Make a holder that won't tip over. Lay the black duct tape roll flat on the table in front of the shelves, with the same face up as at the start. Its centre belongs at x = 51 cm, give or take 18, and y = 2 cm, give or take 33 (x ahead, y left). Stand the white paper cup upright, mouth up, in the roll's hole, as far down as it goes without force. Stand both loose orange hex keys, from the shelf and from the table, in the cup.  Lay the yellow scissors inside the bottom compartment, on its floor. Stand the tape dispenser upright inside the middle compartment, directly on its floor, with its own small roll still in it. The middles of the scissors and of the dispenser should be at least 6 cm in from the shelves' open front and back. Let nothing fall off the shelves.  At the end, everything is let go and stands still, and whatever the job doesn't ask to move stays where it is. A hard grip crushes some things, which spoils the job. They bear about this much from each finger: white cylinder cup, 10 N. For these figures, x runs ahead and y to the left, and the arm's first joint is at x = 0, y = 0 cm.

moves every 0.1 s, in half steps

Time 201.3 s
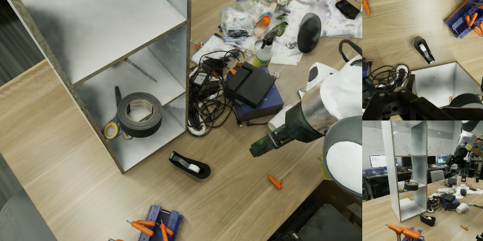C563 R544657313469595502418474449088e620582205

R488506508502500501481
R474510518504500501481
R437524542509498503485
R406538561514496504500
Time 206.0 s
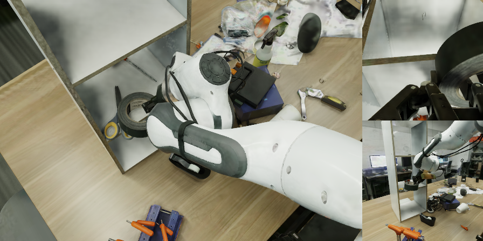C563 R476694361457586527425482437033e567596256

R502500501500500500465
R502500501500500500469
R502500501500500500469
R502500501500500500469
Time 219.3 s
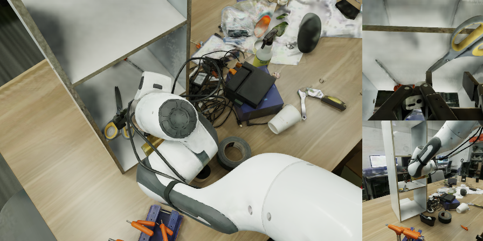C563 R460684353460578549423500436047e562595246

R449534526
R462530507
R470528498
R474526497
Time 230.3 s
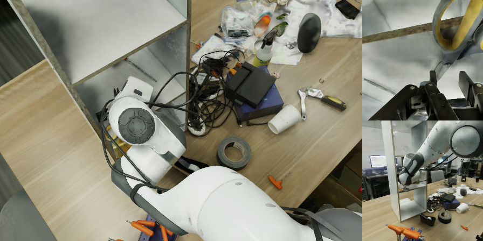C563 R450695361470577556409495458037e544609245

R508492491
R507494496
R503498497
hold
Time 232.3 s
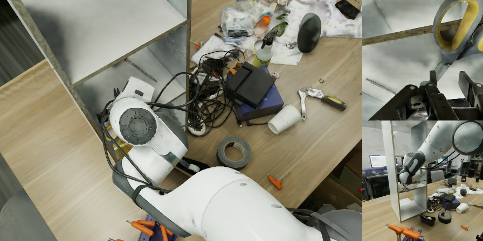C563 R451694359470578555409495458037e545608244

R491528505
R492534509
R493532511
R491524513
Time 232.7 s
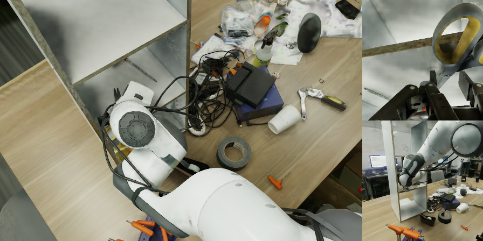C563 R451698358471579554409495458037e544609245

R489514514505500503500
R491508513
R491506513
R493506512
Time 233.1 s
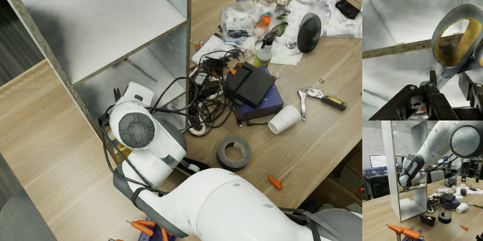C563 R451699358471579554409495458037e544610245

R493506512
R493504512
R495502510
R498502507
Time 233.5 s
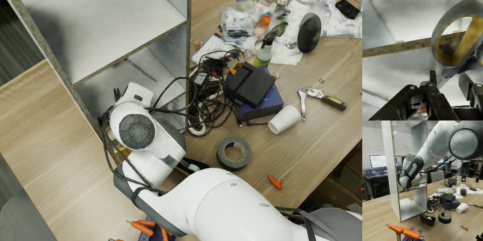C563 R450699360470578556409495458037e543611245

hold
hold
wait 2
R501500498500500500492
R503500495500500500492
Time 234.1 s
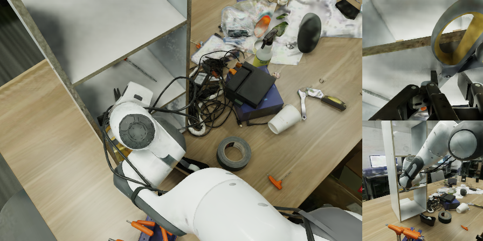C563 R450699360470577556409495458031e543611246

R503500495500500500491
R503500495
R503500495
R503500495
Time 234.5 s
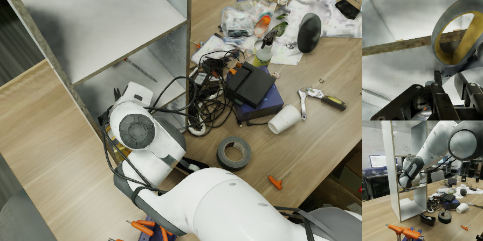C563 R450699360470577556409495458025e543611246

R503500495
R503500495
R503500495
R503500495
R503500495
R503500495
R503500495
R503500495
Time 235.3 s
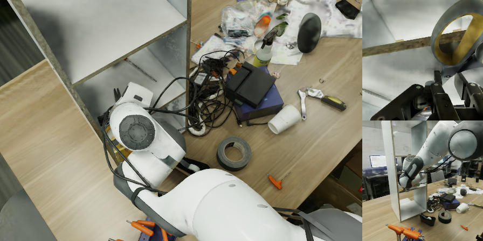C563 R450699360470577556409495458025e543611245

R503500497
R503500497
R503500497
R503500497
R503500497
R503500497
R503500497
R503500497498500501495
R501500498498500501495
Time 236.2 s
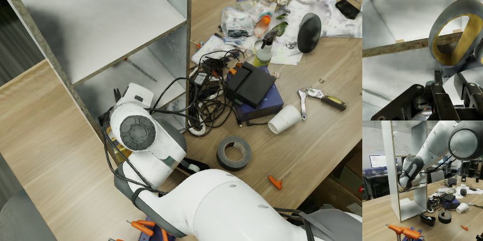C563 R450699360470577556409495458022e543611245

hold
hold
hold
hold
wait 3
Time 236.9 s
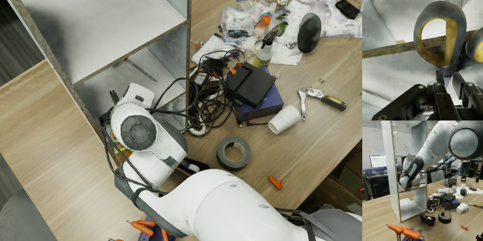C563 R451699359470577556409495458020e543611245

hold
hold
hold
hold
hold
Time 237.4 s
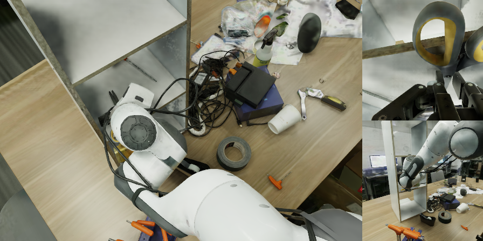C563 R450699359470577556409494458020e543611245

hold
hold
hold
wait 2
R501502502501500498480
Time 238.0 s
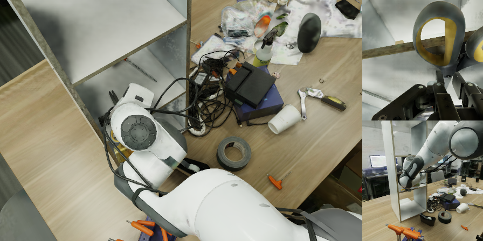C563 R450699359469577556409495458020e543610245

R501502502501500498480
R501502502501500498480
hold
hold
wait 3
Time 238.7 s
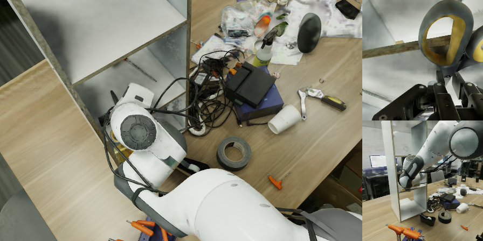C563 R450699359470577555410495458019e543610245

hold
hold
hold
hold
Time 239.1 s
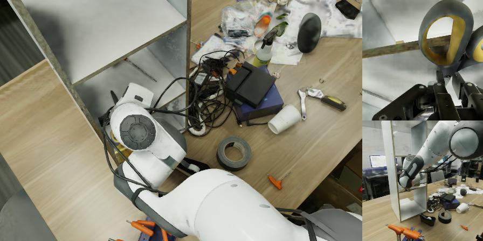C563 R450699359470578555410495458019e543610245

hold
hold
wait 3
R502488506
R504474507
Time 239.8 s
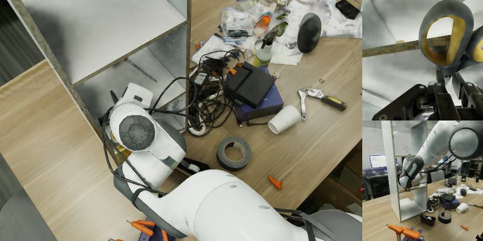C563 R450699359470578556410496457019e543611245

R513466515
R520456519
R515456516
R507458508
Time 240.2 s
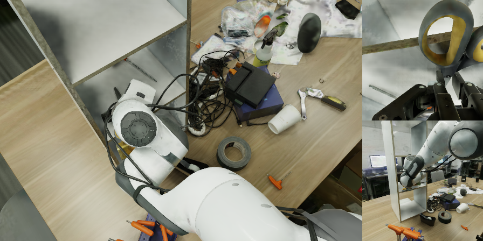C563 R453698362472578557409498459019e543610245

R502462501
R499464498498498507490
R499464498498498507490
R499464498498498507490
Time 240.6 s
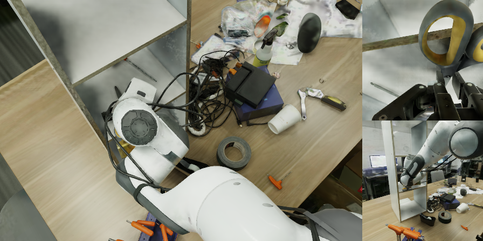C563 R453697362472577557409497459019e544610245

R499470496
R498480494
R500494494
R502504493
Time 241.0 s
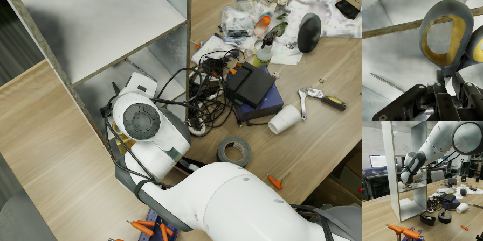C563 R453693362470577556409495458019e546608246

R503510495
R503508495
R501504498
hold
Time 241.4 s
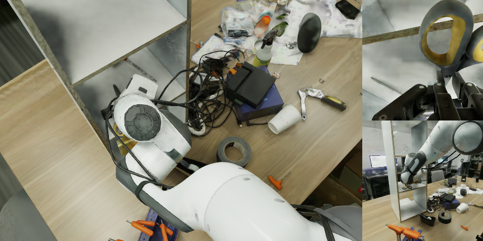C563 R453694361470578555409495458019e546607246

hold
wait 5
R515492479
R531484455
R553482411499500498490
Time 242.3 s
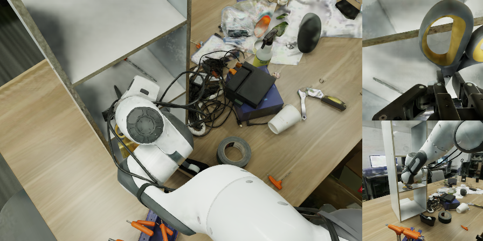C563 R455693359470577556410495458019e547605243

R573482374
R585486345495500497490
R593490330491500498490
R595502334489500499490
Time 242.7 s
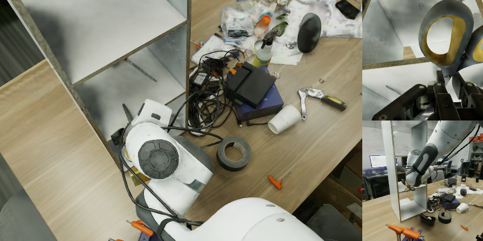C563 R465691339472579555410498457019e555595230

R594512340490502501490
R588554369487500500490
R579594393485500500490
R559622445487500500490
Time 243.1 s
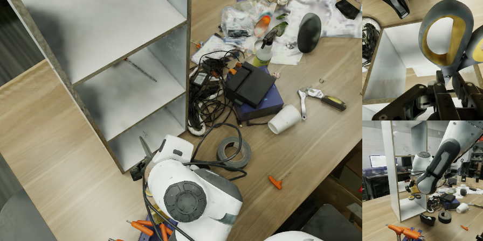C563 R478700319473583549410497456019e564588223

R540632488492500500490
R523642522494502500490
R514654546496502499490
R504662563497500497490
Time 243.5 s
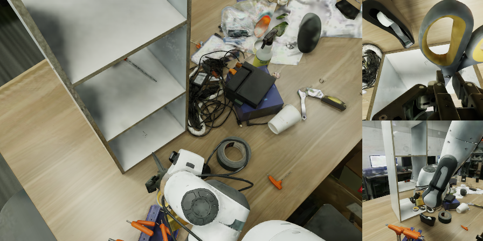C563 R484721317474586543410495456019e558593230

R491668576
R474652587
R461636593
R448618599
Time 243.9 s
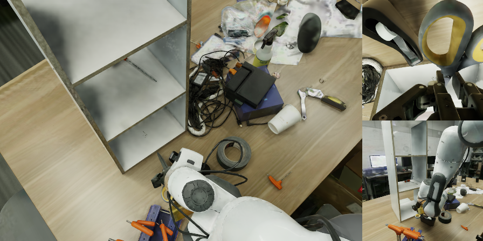C563 R485742326476587542410496456019e547606243

R440606606505500503490
R426596624510498505490
R415592642512498507490
R405584658515498508490
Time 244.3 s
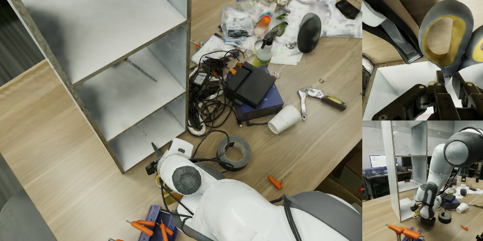C563 R477752341474586545410496456019e541620254

R399580666515500510490
R399576664515500508490
R401574657514500506490
R408568640512500507490
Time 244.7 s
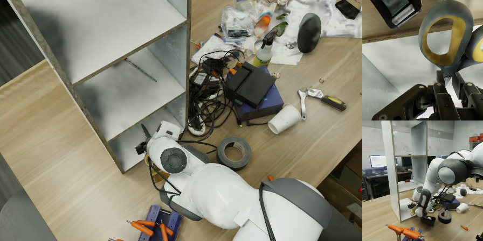C563 R466759362471581551410496456019e538639264

R413564628512500507490
R430556600510498505490
R444548577507498504490
R460540547
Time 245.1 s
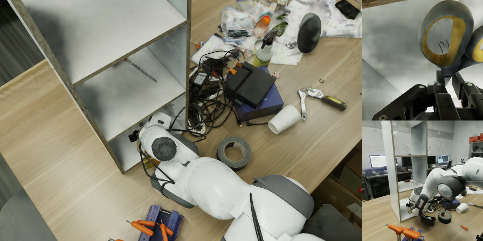C563 R458764376470578555411497455019e539654270

R471532529
R480526516
R486522510
R490520509
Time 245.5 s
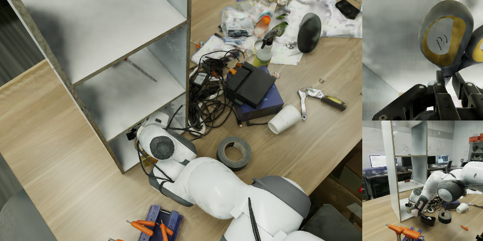C563 R456765377469577556411496455019e539659271

R494522508
R492516509
R490506507
R489498505
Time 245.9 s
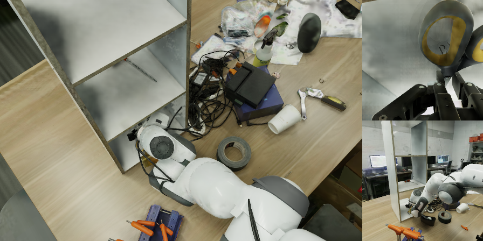C563 R456768378469578555411497455019e540663272

R490492503
R494492500
R498494499
hold
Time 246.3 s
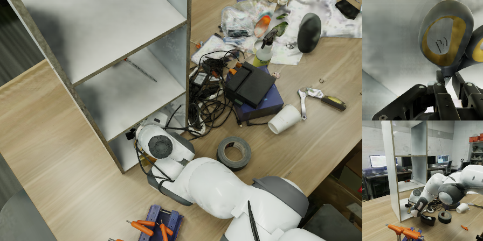C563 R455767379468577555411496455019e540663272

R503500497
R503500497
R503500497
R503500497
R503500497
R503500497
R503500497
R503500497
R503500497
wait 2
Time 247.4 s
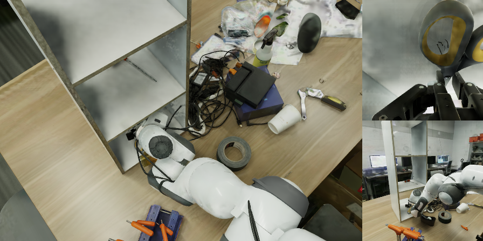C563 R455768379469577555411496455019e540664272

R499496498
R499496498
R495510506
R493524511
R493532511
R489536514
R489530514
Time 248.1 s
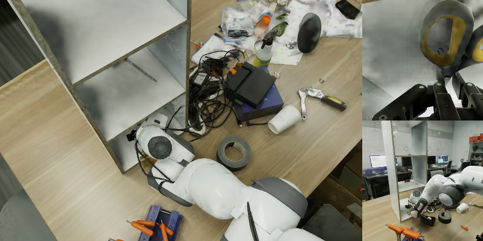C563 R455770378470578555411497455019e540665272

R490522515
R490516515
R490510515
R492508515
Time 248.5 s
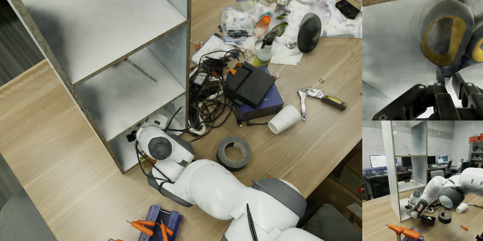C563 R455772379470578555411497455019e541668272

R491508513
R489504514
R484496511
R485494506
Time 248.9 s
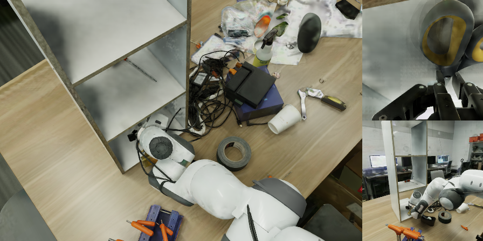C563 R456774380470578555411497455019e542670273

R487494504
R490494501
R492494500
R496494499
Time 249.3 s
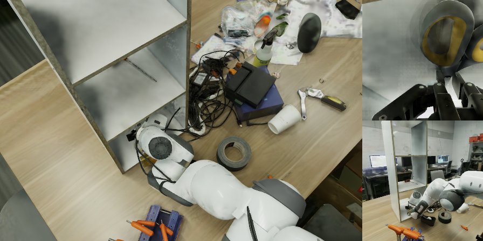C563 R454774380469577555411496455019e542672273

R498494501
R501494502
R501494502
R501496502
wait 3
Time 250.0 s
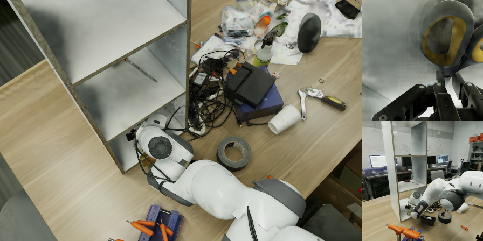C563 R454773380469577555411496455019e542672273

R502498499500500500519
R502498499500500500519
R502498499500500500519
R501498498500500500511
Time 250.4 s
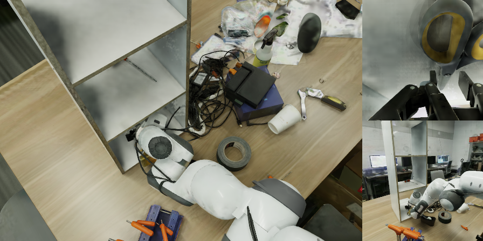C563 R454773380469577555411496455037e542672273

hold
hold
hold
hold
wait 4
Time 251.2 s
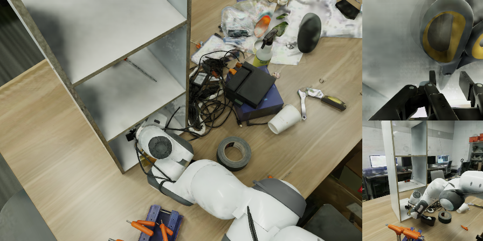C563 R454773380469577555411496455038e542671273

hold
hold
hold
hold
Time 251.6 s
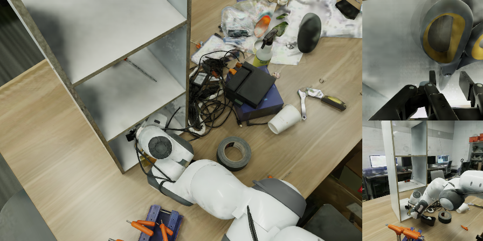C563 R454773380469577555411496455038e542671273

hold
hold
hold
hold
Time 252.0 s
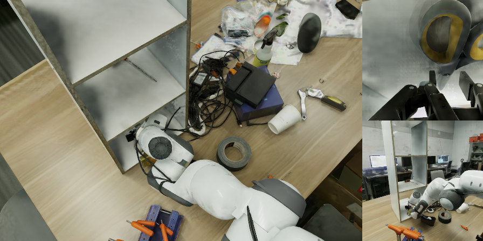C563 R454773380469577555411496455038e541670272

R507480489
R516460476
R531444449495502497500
R547434427492502494500
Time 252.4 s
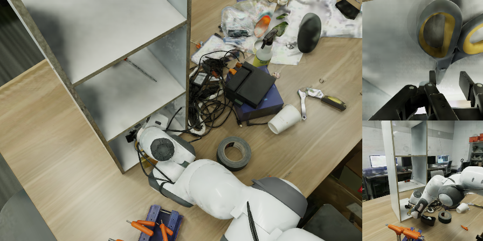C563 R455768377467577555411495454038e540663271

R558438414489502491500
R566446407486502489500
R575452401484502488500
R579456395481502487500
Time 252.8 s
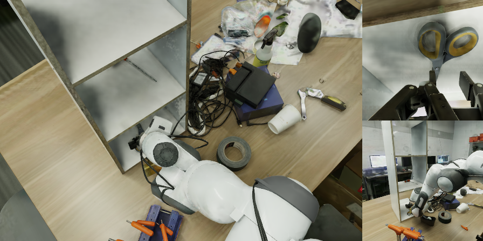C563 R461761365470581551411495455038e538644266

R586444383481500487500
R588430369480500489500
R587398378489498491500
R584370389496498495500
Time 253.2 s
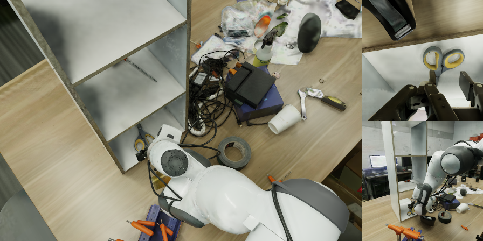C563 R471752350473585545411496455038e541625258

R579344420508496498500
R573328445517496501500
R566322464521496502500
R559322474524496503500
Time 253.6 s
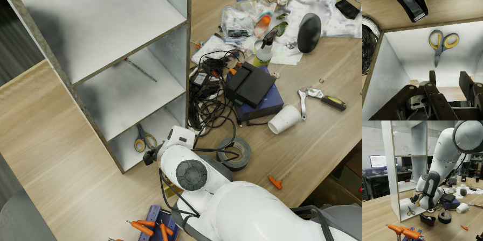C563 R479727342471580552412500452038e547606244

R546324493526496505500
R532326509527498507500
R508342548525498507500
R487354581525496505500
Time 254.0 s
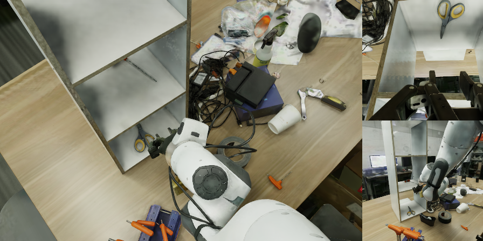C563 R484703343468572562413503451038e554596232

R461388622522498504500
R441412653520498503500
R422444673515498500500
R411472685510500497500
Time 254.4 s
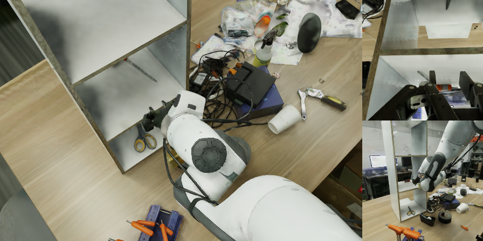C563 R478690360465566566413504450038e555597239

R404490689509500495500
R400502690507500496500
R405510670507500496500
R410512654507500496500
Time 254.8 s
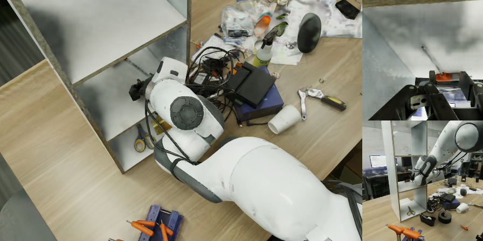C563 R469688382465565568413505450038e551607255

R428510622506500498500
R439508595
R455506568
R468504547
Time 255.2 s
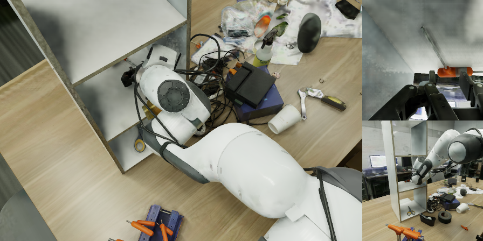C563 R462689393465564569413506450038e549617263

R477502534
R483502526
R486502523
R488504522
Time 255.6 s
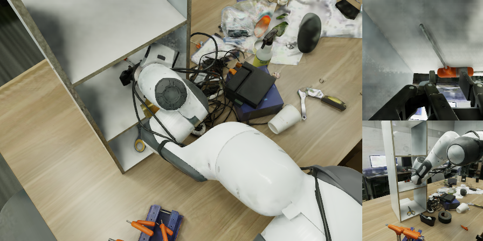C563 R462690394466564568413507450038e548619264

R488498522
R485488519
R485482513
R487480506
